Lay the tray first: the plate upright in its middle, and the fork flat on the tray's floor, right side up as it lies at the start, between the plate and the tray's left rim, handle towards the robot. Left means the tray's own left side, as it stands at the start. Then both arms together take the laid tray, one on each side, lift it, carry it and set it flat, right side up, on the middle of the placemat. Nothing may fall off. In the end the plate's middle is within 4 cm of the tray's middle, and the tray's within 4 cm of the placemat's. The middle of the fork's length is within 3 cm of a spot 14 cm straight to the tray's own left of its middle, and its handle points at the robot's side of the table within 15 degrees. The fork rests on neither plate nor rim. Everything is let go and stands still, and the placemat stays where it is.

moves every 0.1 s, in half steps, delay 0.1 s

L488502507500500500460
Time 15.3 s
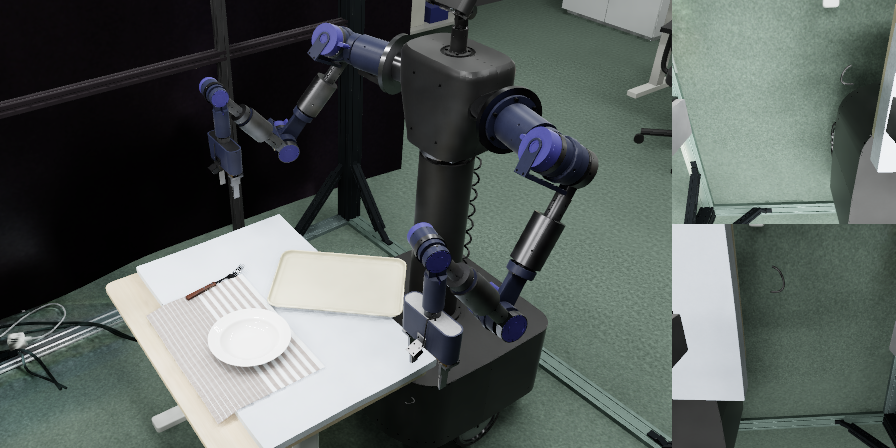C535 R416798730501600502445499584089e460781768 L550796530501600499444501583090e599782557

L473506515502500501460
L444512530512496511460
L421516543521494519474
L400518553528490526489
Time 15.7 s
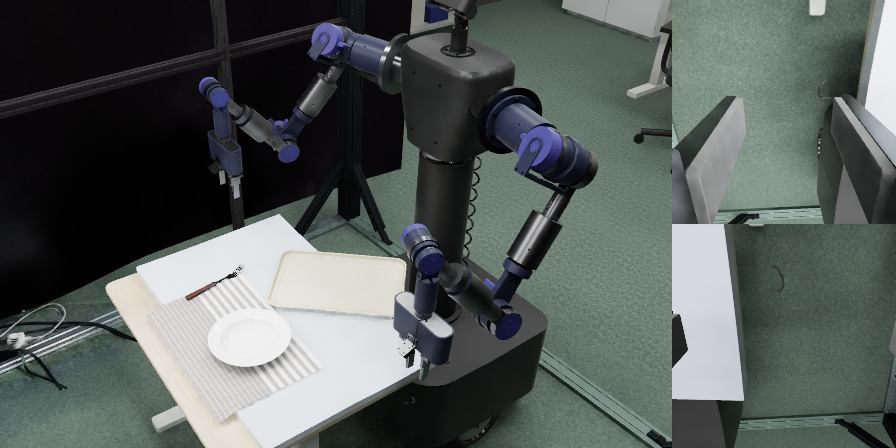C535 R416798730501600502445499584089e460781768 L542798534496600504442494581036e595782560

L386522559534488532500
L383522564537488534500
L385522565538486533500
L383520564537486534500
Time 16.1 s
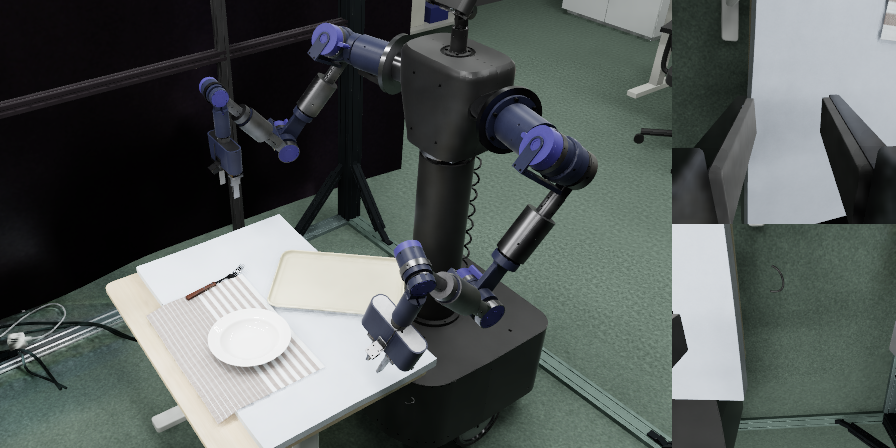C535 R416798730501600502445499584089e460781768 L518802545471592526440461570029e589783572

L383520564537488534500
L385520565537488534500
L383518564537486534500e503506545
L397516556530488527500e506506531
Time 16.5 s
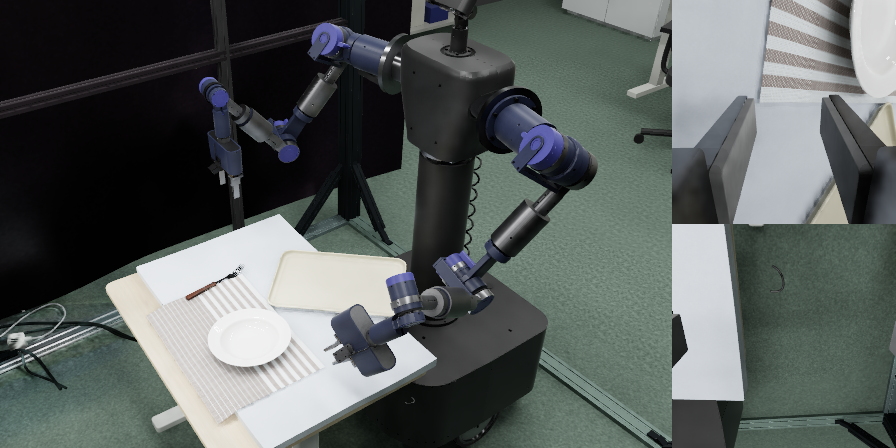C535 R416798730501600502445499584089e460781768 L496806555448574543446433551029e585784583

L413516548523492520500
L439510537514496512500
L463504526505500503500
L483502515e506502492
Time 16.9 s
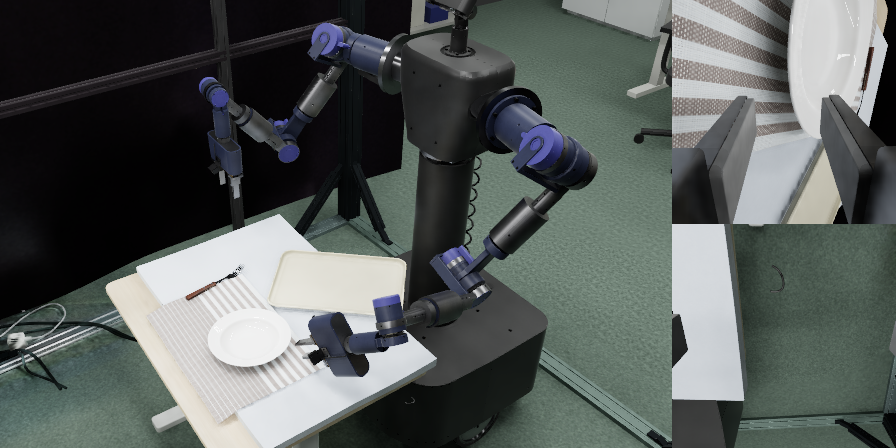C535 R416798730501600502445499584089e460781768 L477810565435557550454418534029e585785589

L494498508e509504489
L498500506
L498498506
L498498506
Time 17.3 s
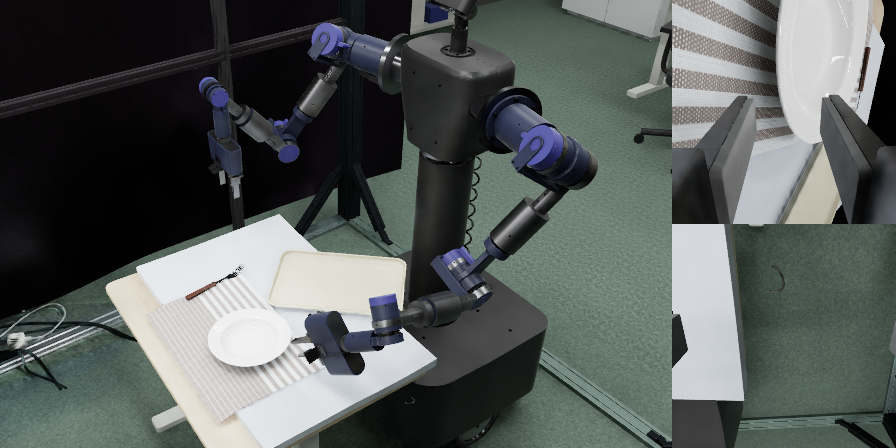C535 R416798730501600502445499584089e460781768 L475810566435557550455418535029e585785588

L497498508
L498498503
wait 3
L491506503
L481512507
L462524513
L446534519e492494483
L449534526e497496483
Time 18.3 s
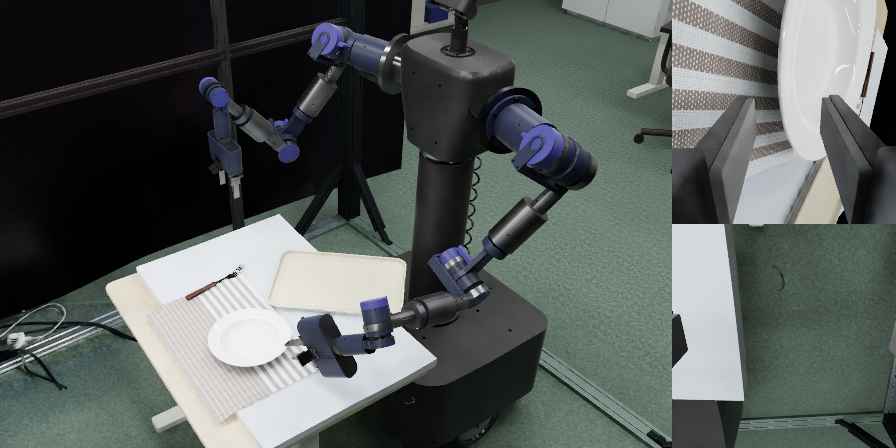C535 R416798730501600502445499584089e460781768 L469814569435556550455417534029e583784588

L458534527
L467524521
L476518518
L485512512e506502487
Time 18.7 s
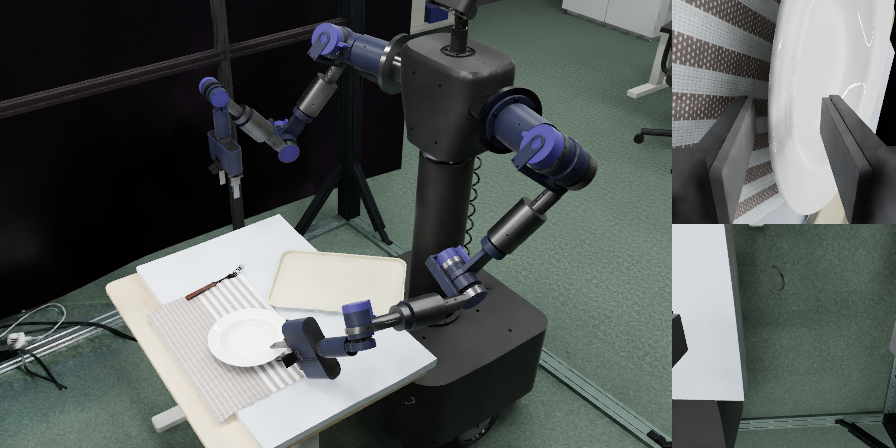C535 R416798730501600502445499584089e460781768 L462820573435556550455417534029e582783586

L490508508e512504482
L494504501499500502471
L500502500500500500471
L500500500500500500489
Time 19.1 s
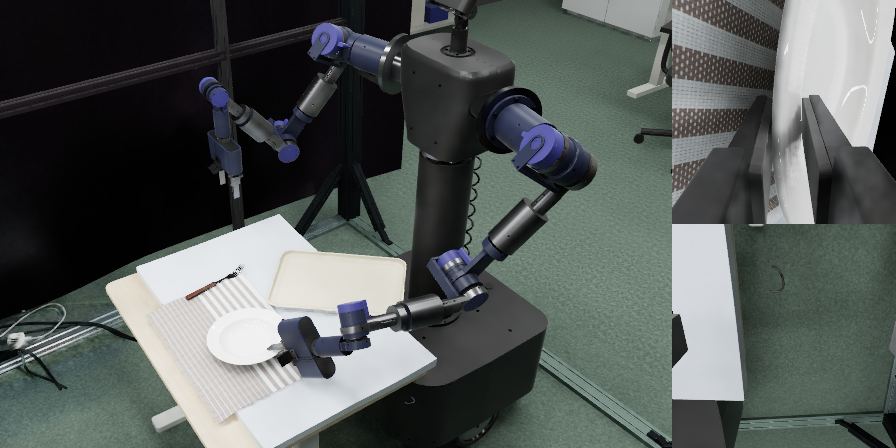C535 R416798730501600502445499584089e460781768 L458821575434556550456417534012e582783584

L500502500500500500490e506502492
L500502500500500500490e506502492
hold
hold
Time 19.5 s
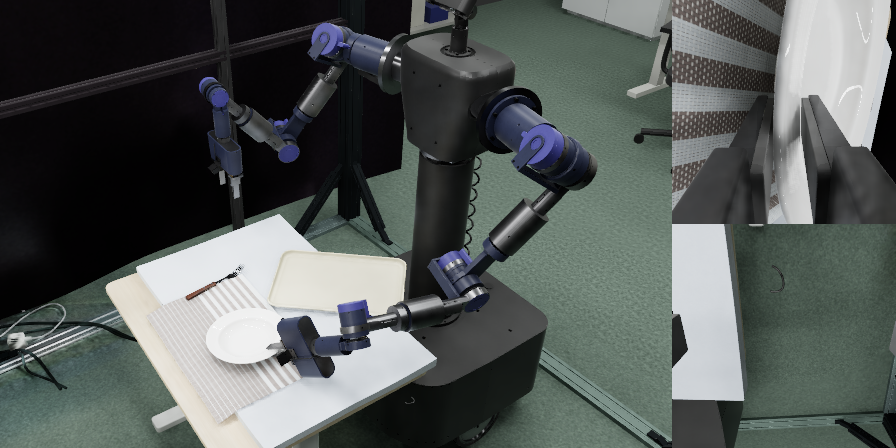C535 R416798730501600502445499584089e460781768 L458821575434555551457417534011e583783584

hold
R499502490500500500460 L500490500
R498504482500500500460 L500476500
R497506462500500500460 L504454505
R496510442500498500475 L508436510
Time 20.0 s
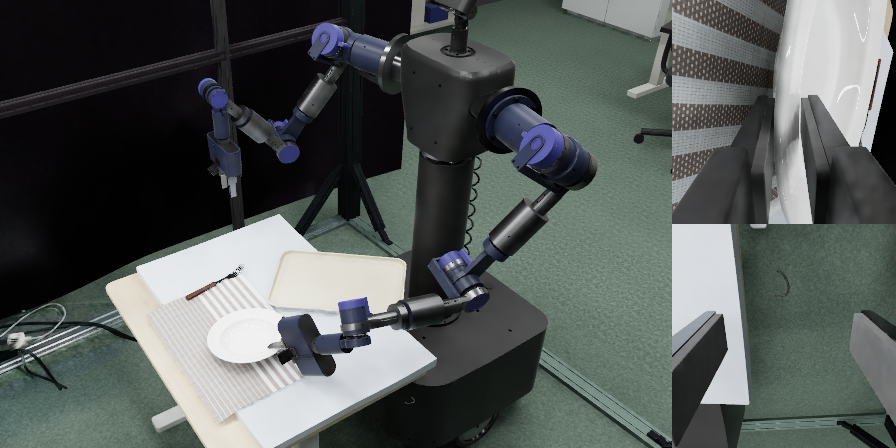C535 R416798727501600502445499584046e460781765 L459819575435557550455418534011e583783584

R493514421500496500490 L523448527499506502490e524508489
R493516406500494500500 L539466546500510500490e539514492
R493518399499492502500 L561486567500514500490
R492518396499494502500 L573498582502518501490
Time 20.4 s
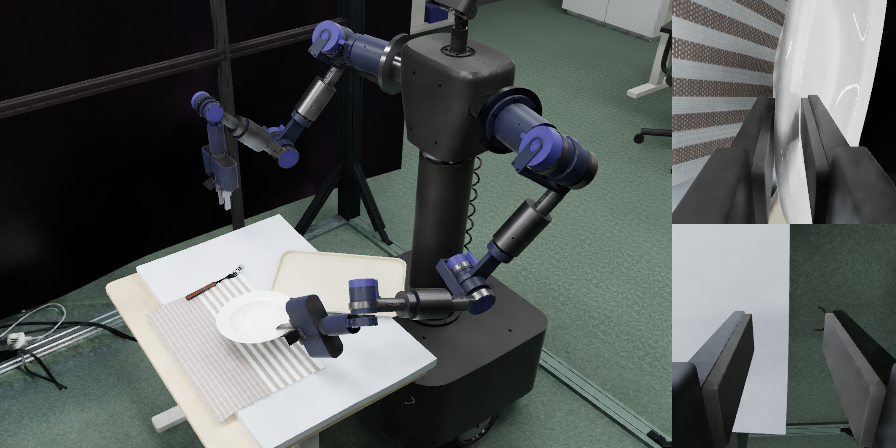C535 R414802709501600502443499582030e460779754 L466809582437557553457418537011e588785584

R492518396498494499500 L580502589502520501490
R492518396498492499500 L581502591500520500490e568520514
R491516395499492502500 L582504593503520499490e569518505
R492518396499494502500 L583506592502522501490
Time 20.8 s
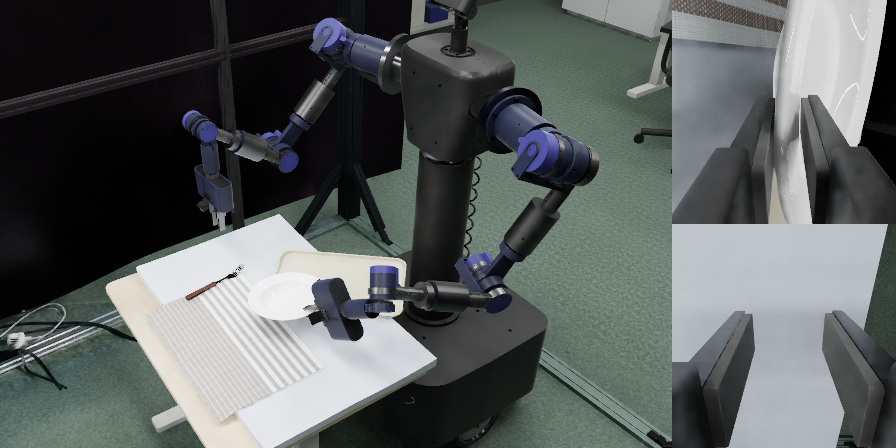C535 R412806687501600501438500579030e460775740 L483809601446557562463418543011e600789590

R493518395500494500500 L584504590500522500490
R492518396500492500500 L583502592501520498490
R491514398499492502500 L576502587503518499490e565506503
R492514401500494500500 L572500579502516501490e568504492
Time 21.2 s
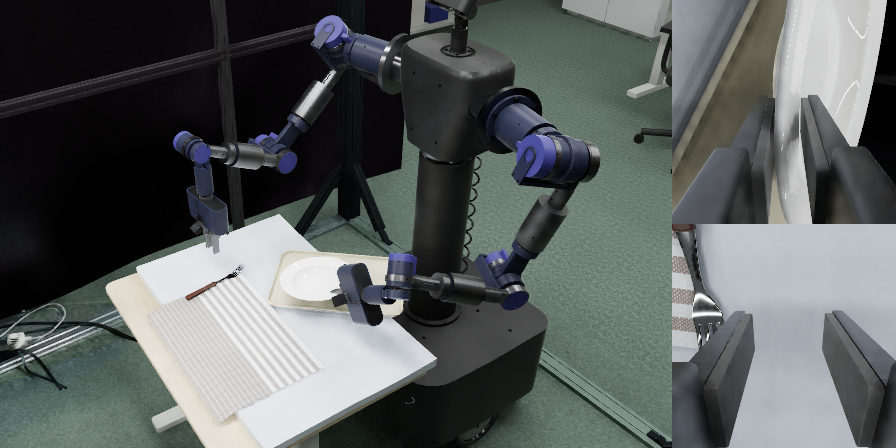C535 R410811665500600501435500576030e459767726 L500810620456557570469418548011e612791595

R493512416 L556506559500508500490
R496510430497498501500 L539508543
R497506455 L519514525e533500486
R498502474 L507522512e522500467
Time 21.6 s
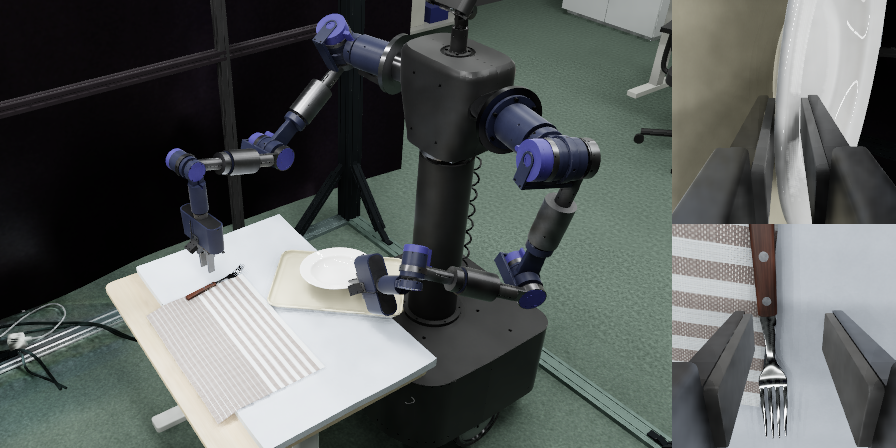C535 R409814648500600500433500574030e458759715 L511812631459557572472418549011e623792596

R499500487 L504514505
R499500494
R500500500 L501496506
L501496503
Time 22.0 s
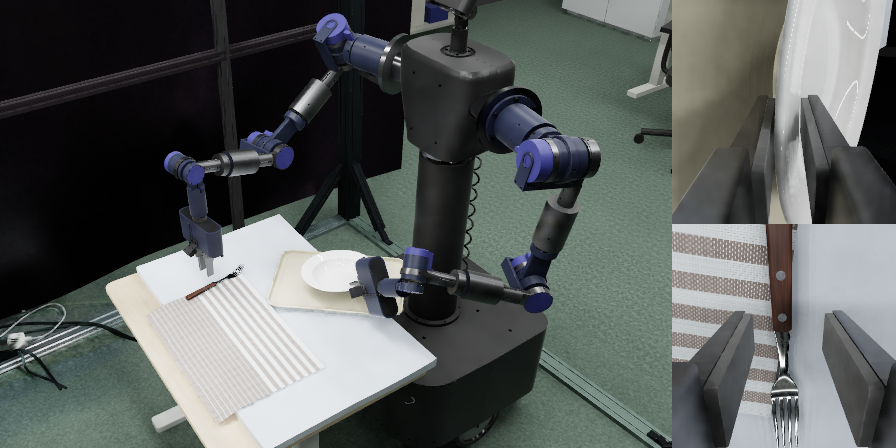C535 R409814646500600500433500574030e458757713 L512815631459557571471418549011e625792593

hold
hold
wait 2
L503512502
L505524503
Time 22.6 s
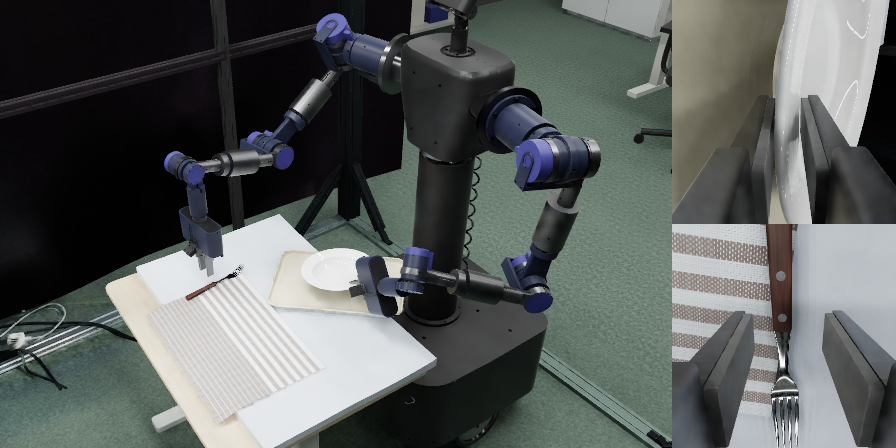C535 R409814646500600500433500574030e458757713 L512814631459556572472417549011e625792593

L505528503
L505528503e513500480
L503520502e512498475
L506516499
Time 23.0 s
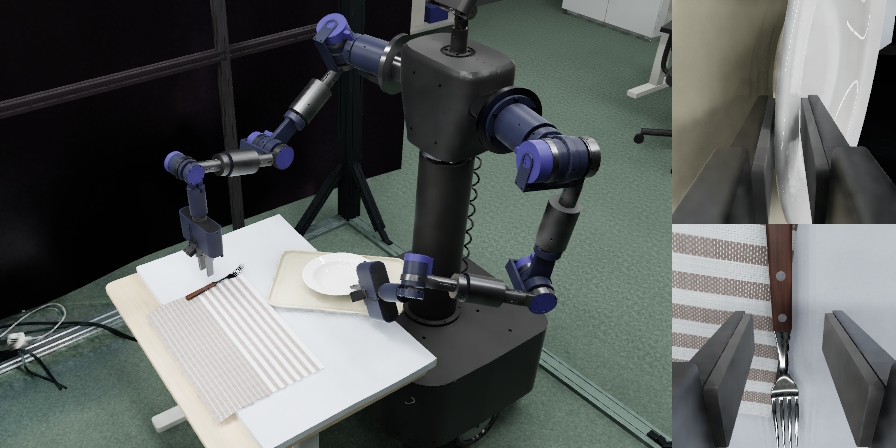C535 R409814646500600500433500574030e458757713 L512819633459556572472417549011e628792592

L503510499500502500516
L502506501500500500516
L501504498498500499507
Le501500488
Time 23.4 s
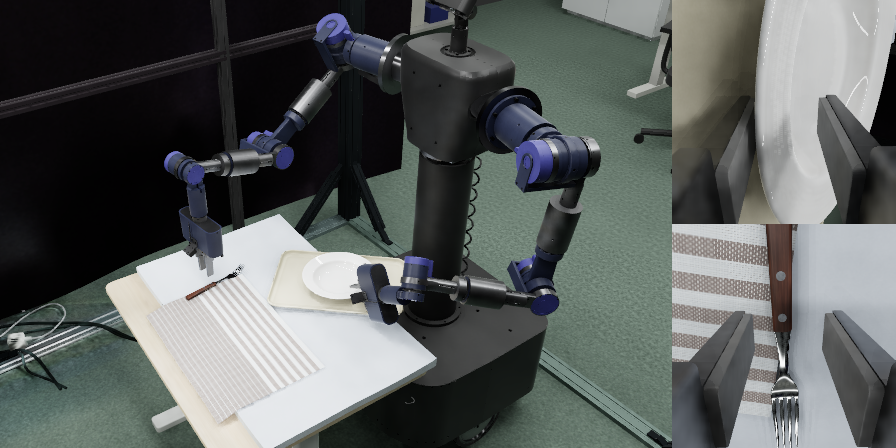C535 R409814646500600500433500574030e458757713 L513821633459556572472417549026e629792590

hold
hold
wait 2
R498506499 L504492491
R499514497500498500500 L509486482
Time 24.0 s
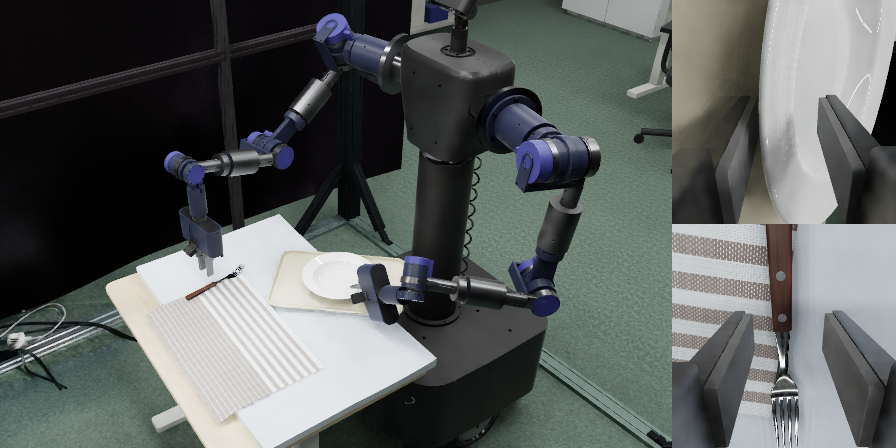C535 R409814646500600500433500574030e458757713 L513821632460556572473417549026e629792589

R501528496502496501500 L519474465
R499540494503496499500 L526464450
R501540496 L525466437489488491500
R501536498 L526470426479478481500
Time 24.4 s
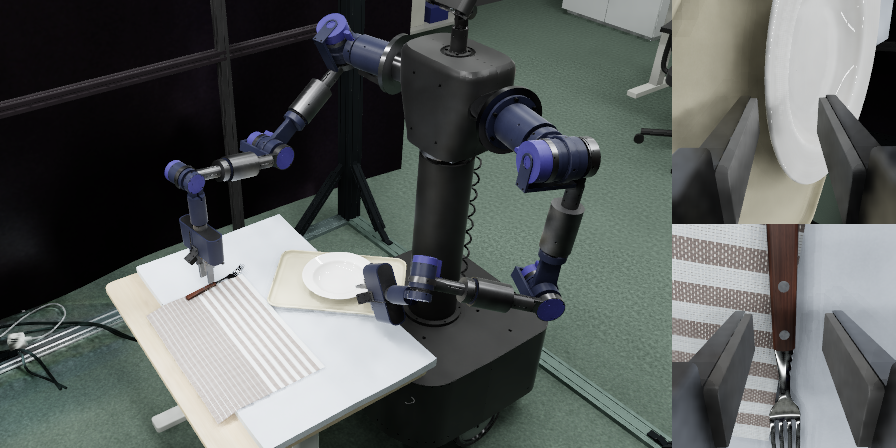C535 R409821645500600501431500573030e458757713 L517814624459558571470418550026e631791585

R500526500 L518482418472472474500
R500520500 L513494415467466471500
R500514500 L511494411465466469500
R500508500 L510496413465468469500e433498492
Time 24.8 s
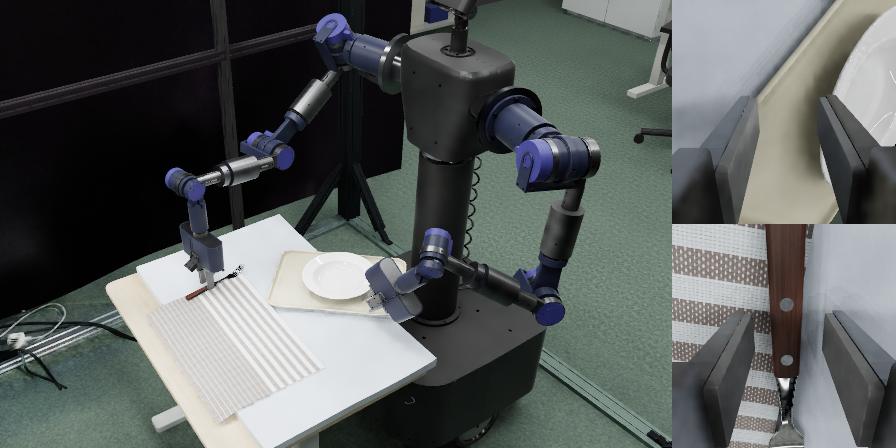C535 R408825644500600501431500573030e458758713 L521812608459576550446436554026e629791580

R500504500500498500470 L507496413467468471500e426498496
R502502501500498500470 L506494420468468472500
R502502501500500500486 L503494442479482484500
R500502500498500499486 L502494465493496496500
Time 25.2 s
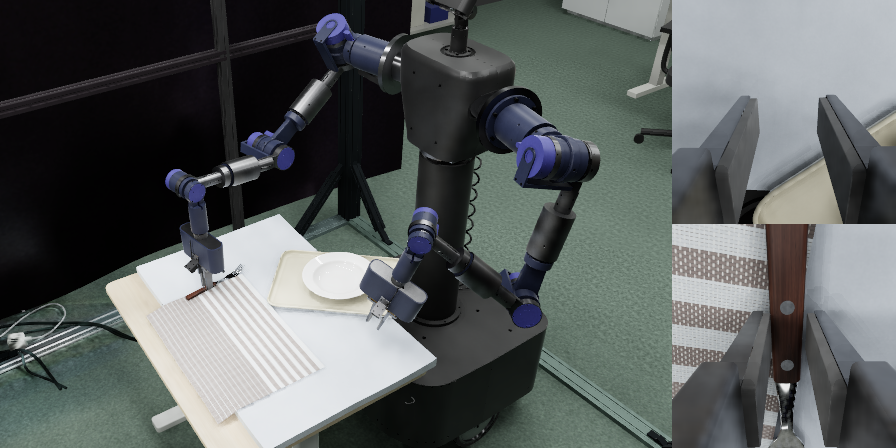C535 R408826644500600501431500572015e458758714 L523811588472594518420466549026e615790577

R500500500500500500486 L501498484
L499500494e494500508
Le496502509
hold
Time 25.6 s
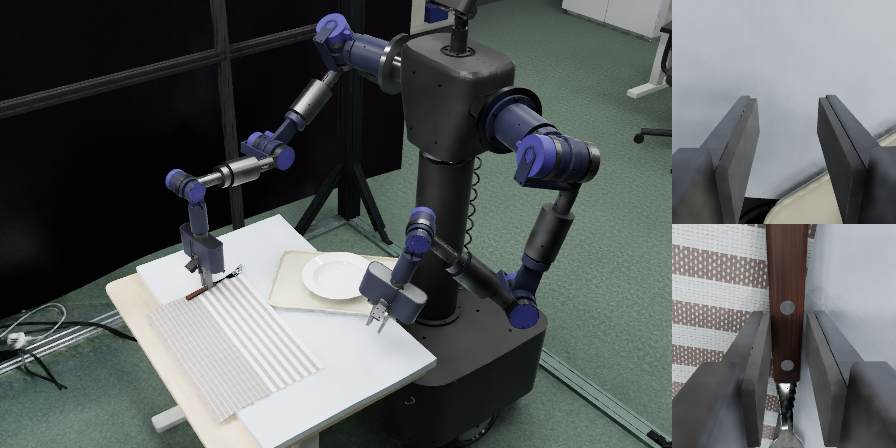C535 R408826644500600501431500572015e459758714 L524811585473595516419469549026e613790576

hold
hold
R500486500
R500472500
R506442499497494501490
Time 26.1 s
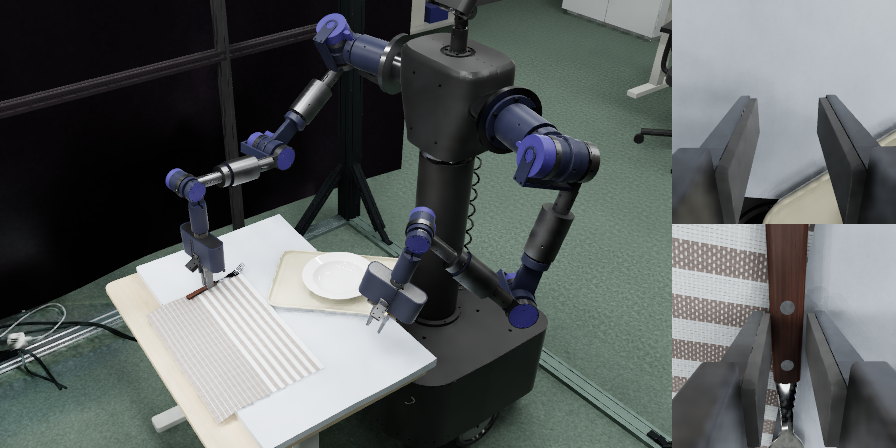C535 R409825645500600501431500572015e459758714 L524811585473595516419469549026e613790577

R510420499497490501490
R538432501500468500490
R564450502500448500490
R583474502500434500490
